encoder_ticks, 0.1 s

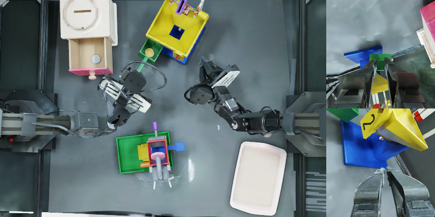R joints -1 17 47 -109 62 107, 191 -101 87, 84 45 -30, 51 -48 71, 0. L joints -2 10 37 71 52 -109, 147 102 85, 74 -26 -62, 48 85 22, 11. Camera 6 -4 876, 5 3 -100, 1 -100 -3
2033,2239,2587,810,2756,3265,0,2025,2164,2471,2860,2641,811,11

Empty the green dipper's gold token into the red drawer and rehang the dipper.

2011,2286,2628,712,2806,3311,0,2001,2117,2487,2765,2718,978,0
